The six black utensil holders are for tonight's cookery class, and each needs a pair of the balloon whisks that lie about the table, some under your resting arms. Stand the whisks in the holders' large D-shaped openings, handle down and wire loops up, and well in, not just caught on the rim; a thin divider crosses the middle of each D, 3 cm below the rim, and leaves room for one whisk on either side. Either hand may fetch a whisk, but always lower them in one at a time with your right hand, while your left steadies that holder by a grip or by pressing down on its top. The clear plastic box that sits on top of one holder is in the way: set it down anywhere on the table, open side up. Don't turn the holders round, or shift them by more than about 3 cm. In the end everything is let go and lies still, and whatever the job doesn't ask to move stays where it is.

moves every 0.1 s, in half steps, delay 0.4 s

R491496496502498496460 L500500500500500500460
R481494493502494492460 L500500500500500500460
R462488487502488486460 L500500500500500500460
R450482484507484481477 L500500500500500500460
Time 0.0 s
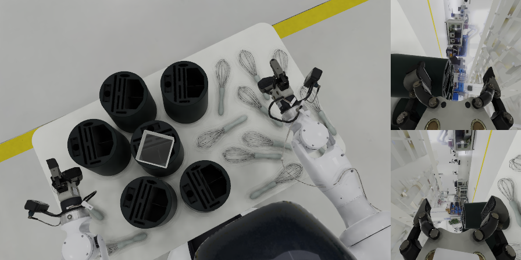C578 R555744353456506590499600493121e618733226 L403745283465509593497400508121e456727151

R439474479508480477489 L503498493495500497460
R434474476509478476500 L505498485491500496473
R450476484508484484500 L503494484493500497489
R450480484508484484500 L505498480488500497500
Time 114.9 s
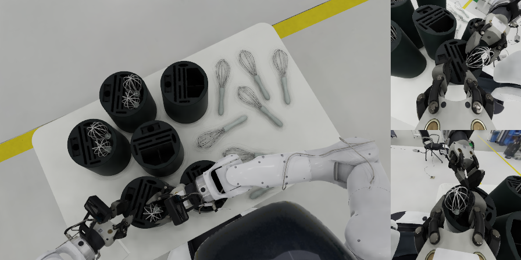C578 R469745243410520462460493591051e604720275 L458747250563546563576479438021e410666151

L500508496
L500508496
R511492505 L500508496
R522484510501500503500 L500508496
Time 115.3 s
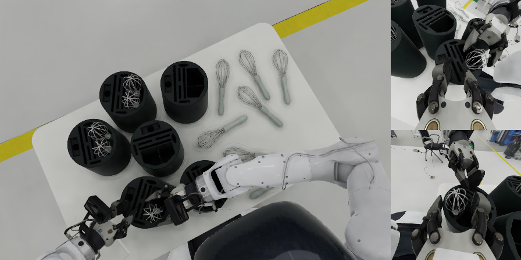C578 R469745243410520462460493591068e605719275 L458747250563546563576479438021e410666151

R541472521498500499500 L500508496
R556466526496502494500 L500508496
R542476524 L500508496
R545482521492502490500 L500508496
R557480524482504481500 L500508496
R551482528488506483500 L500508496
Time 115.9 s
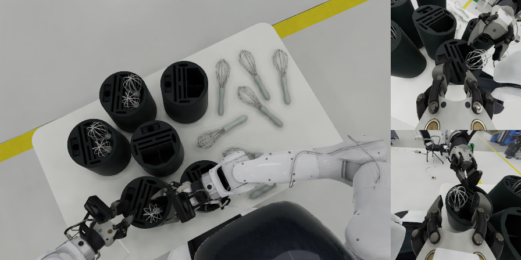C578 R476740246410521462460496592068e610716276 L458747250563546563576479438021e410666151

R550488525486506478500 L500508496
R555490523479508473500 L500508496
R554490527479510473500 L500508496
R552496526480512471500 L500508496
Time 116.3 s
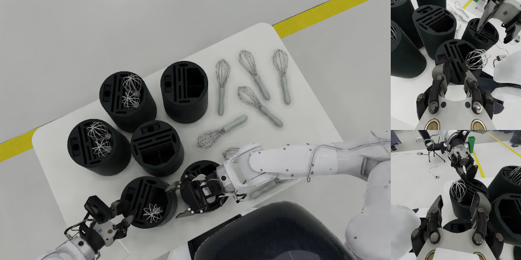C578 R486736250411526462463508592068e619710277 L458747250563546563576479438021e410666151

R548498525480512471500 L500508496
R548498525479514473500 L500508496
R546500524479516473500 L500508496
R545502521480514471500 L500508496
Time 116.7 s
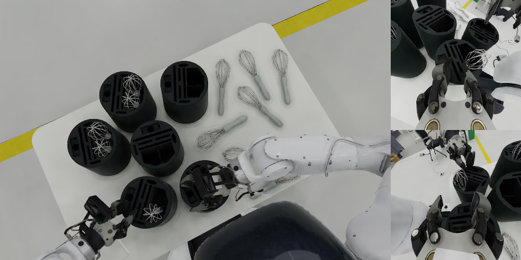C578 R496735254416538462473531591068e627702277 L458747250563546563576479438021e410666151

R544504520480514471500 L500508496
R543504522482518472500 L500508496
R543506522482518472500 L500508496
R544506520482518472500 L500508496
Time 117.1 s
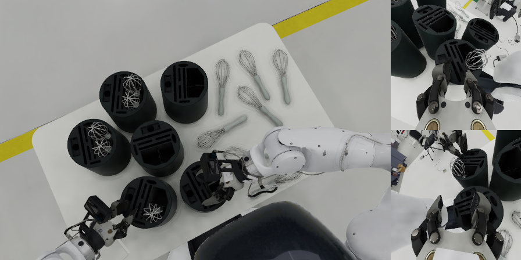C578 R505735258421549462490550586068e633695276 L458747250563546563576479438021e410666151

R544508520484520473500 L500508496
R542510519484520473500e517486486 L500508496
R542514519484522473500e515490487 L500508496
R541516517484522473500 L500508496
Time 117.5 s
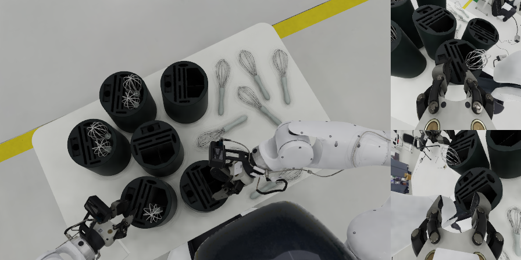C578 R514737262428559464513562577068e637690274 L458747250563546563576479438021e410666151

R542520513484522473500 L500508496
R540522514486524474500 L500508496
R540524514486524474500 L500508496
R540524514485524475500 L500508496
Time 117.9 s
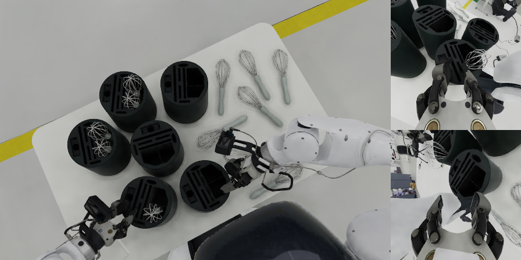C578 R522740266436569467537566565068e640687272 L458747250563546563576479438021e410666151

R542526515488526474500 L500508496
R542530515488528473500 L500508496
R541528512488528474500 L500508496
R541528510489528477500 L500508496
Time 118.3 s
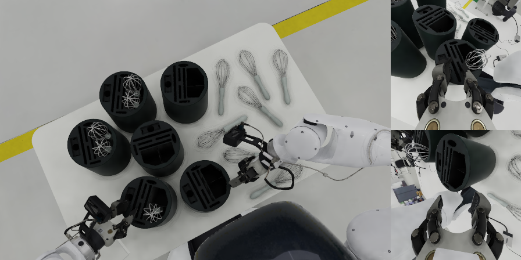C578 R530745268444577469559564549068e642685271 L458747250563546563576479438021e410666151

R542530513491530476500 L500508496
R543532511490530473500 L500508496
R540530508491528476500 L500508496
R540530510493530477500 L500508496
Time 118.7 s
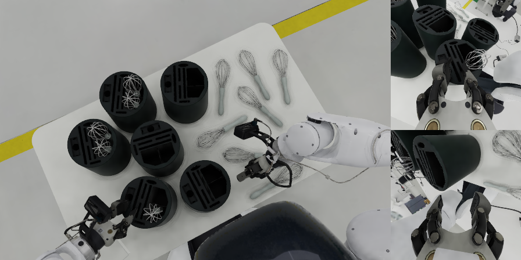C578 R538751272453584472579554530068e644683269 L458747250563546563576479438021e410666151

R544530509493532477500 L500508496
R542528509495532478500 L500508496
R544528509495532478500 L500508496
R542526509495530478500 L500508496
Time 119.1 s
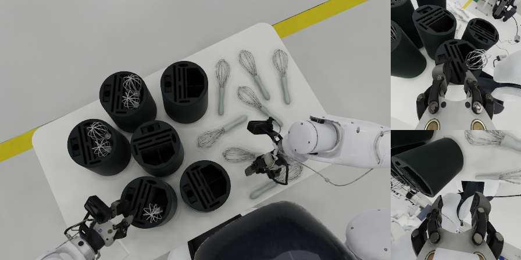C578 R546757274463590476591540508068e645682268 L458747250563546563576479438021e410666151

R544526509498532477500 L500508496
R544524518500534476500 L500508496
R547522522503536475500 L500508496
R549524523505538476500 L500508496
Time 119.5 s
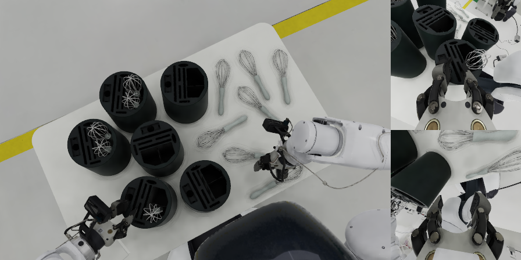C578 R555763275471594479595526484068e646679267 L458747250563546563576479438021e410666151

R543522516503534479500 L500508496
R539522507502534481500 L500508496
R541524506504534482500 L500508496
R542524504504534482500 L500508496
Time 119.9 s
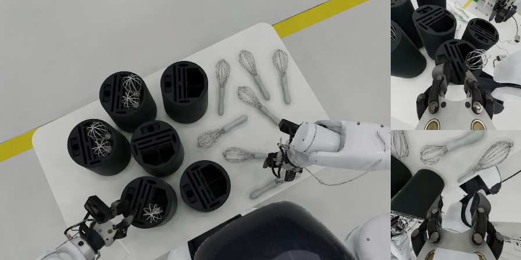C578 R564769278483597486591510461068e646675269 L458747250563546563576479438021e410666151

R542524500503534484500 L500508496
R542524500505534485500 L500508496
R544524496508536484500 L500508496
R544524492509534485500 L500508496
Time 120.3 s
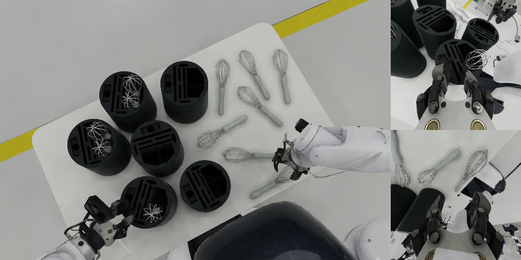C578 R572773281493599492579500439068e646674268 L458747250563546563576479438021e410666151

R538526485508528488500 L500508496
R532524484506522492500 L500508496
R522518486503514495500 L500508496
R510518492502506496500 L500508496
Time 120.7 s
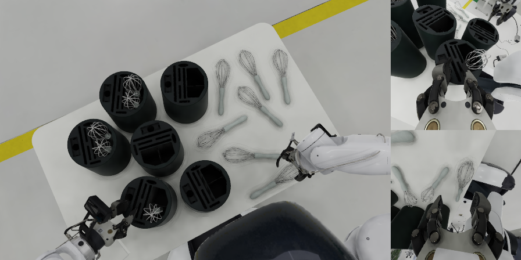C578 R581778281503600499560497420068e647675267 L458747250563546563576479438021e410666151

R505520498 L500508496
R503518497 L500508496
R503516497 L500508496
R501516498 L500508496
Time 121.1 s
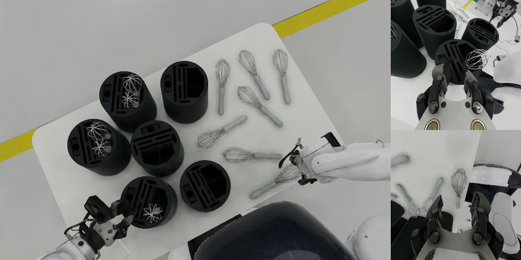C578 R585782279507600502551498414068e647676267 L458747250563546563576479438021e410666151

R503516499 L500508496
R503516499 L500508496
R503510499 L500508496
R501504498 L500508496
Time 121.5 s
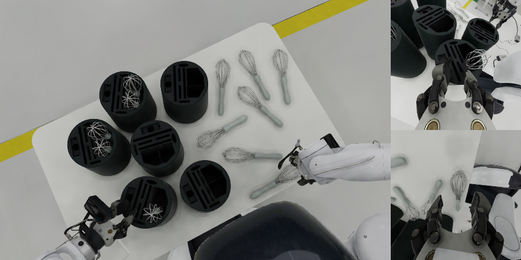C578 R586785279507600502551498414068e646677269 L458747250563546563576479438021e410666151

L500508496
L500508496
L500508496
L500508496
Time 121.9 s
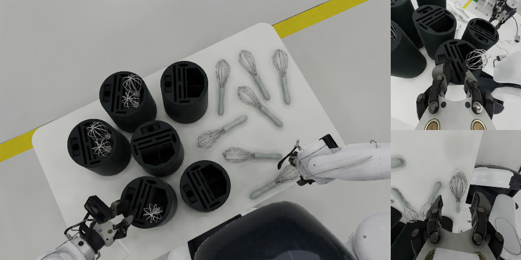C578 R586787279507600502551498414068e646677269 L458747250563546563576479438021e410666151

L500508496
L500508496
L500508496
R504510500497502505500 L500508496
R508520502492502512500 L500508496
R521532503490500513500 L500508496
R522536504491500515500 L500508496
R518538499494502508500 L500508496
R512534499 L500508496
R499528497 L500508496
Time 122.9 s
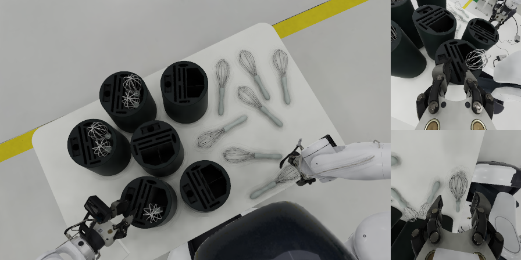C578 R586791279499600497551498414068e646677268 L458747250563546563576479438021e410666151

R499520497 L500508496
R501516498 L500508496
R501516498 L500508496
R498516499 L500508496
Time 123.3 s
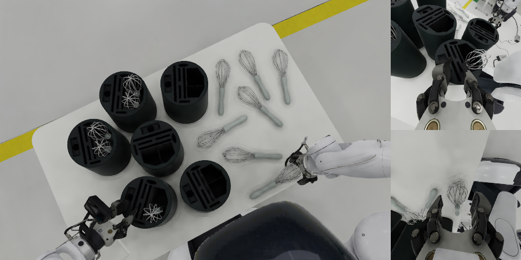C578 R588798279495600495550498414068e646678268 L458747250563546563576479438021e410666151

R499516497 L500508496
R498514499 L500508496
R501508498 L500508496
L500508496
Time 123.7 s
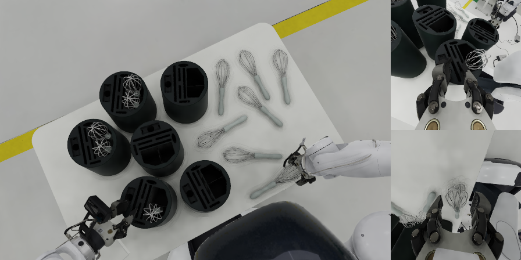C578 R588801279495600495550498414068e644680270 L458747250563546563576479438021e410666151

L500508496
L500508496
L500508496
L500508496
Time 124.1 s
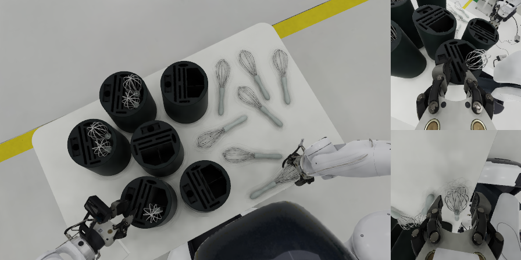C578 R588803279495600495551498414068e643681271 L458747250563546563576479438021e410666151

L500508496
L500508496
R500500500500500500460 L500508496
R500500500500500500460 L500508496
R500500500500500500460 L500508496
R500500500500500500460 L500508496
R500500500500500500460 L500508496
R500500500500500500460 L500508496
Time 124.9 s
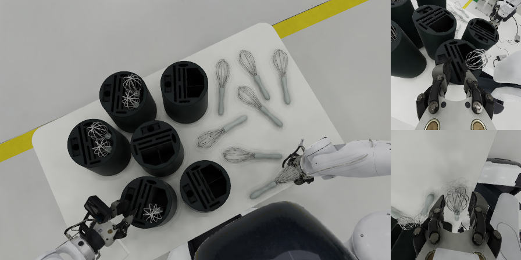C578 R588803279495600495551498414049e643681271 L458747250563546563576479438021e410666151

R502478501 L500508496
R504456502 L500508496
R493430506501496503490 L500508496
R484414506499490506490 L500508496
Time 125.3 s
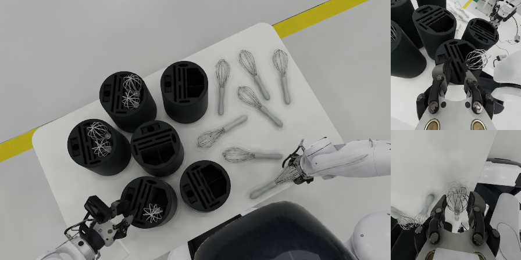C578 R588803279495600495551498414049e644680270 L458747250563546563576479438021e410666151

R464412506499478513490 L500508496
R454418505499470517490 L500508496
R447430504498468519490 L500508496
R450442503500468520490 L500508496
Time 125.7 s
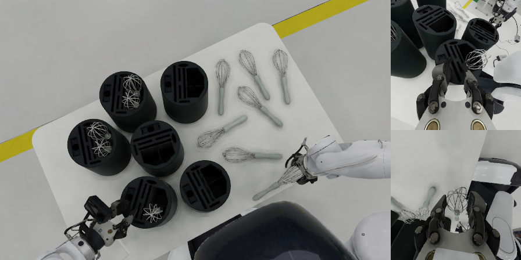C578 R587791278494600493555497416049e648676266 L458747250563546563576479438021e410666151

R450450503502466519490 L500508496
R449454501501466518490 L500508496
R447458500502466521490 L500508496
R447460500503466521490 L500508496
